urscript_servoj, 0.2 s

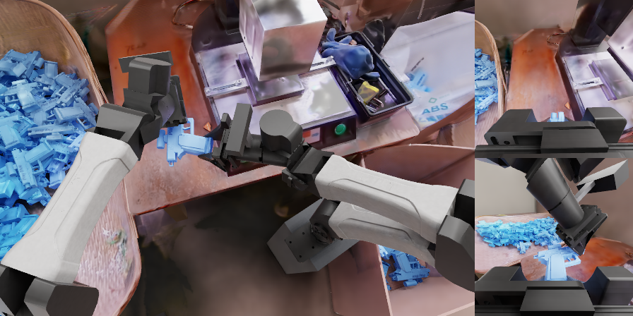R joints 19 56 22 21 -24 -12, 291 -141 623, 71 68 -19, 70 -70 12, 43. L joints -49 130 126 -39 -13 -19, 405 -121 632, 64 -39 -66, -45 -89 9, 29. Camera 22 -54 1186, 34 -22 -91, -53 -85 1
servoj([0.3309, 0.9785, 0.3927, 0.3729, -0.4251, -0.2110]) # right
rq_move(108) # right
servoj([-0.8495, 2.2657, 2.2022, -0.6850, -0.2274, -0.3301]) # left
rq_move(155) # left

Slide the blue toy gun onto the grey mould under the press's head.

servoj([0.3302, 0.9742, 0.3908, 0.3713, -0.4160, -0.2090]) # right
rq_move(255) # right
servoj([-0.8499, 2.2729, 2.2551, -0.7347, -0.2272, -0.3308]) # left
rq_move(21) # left
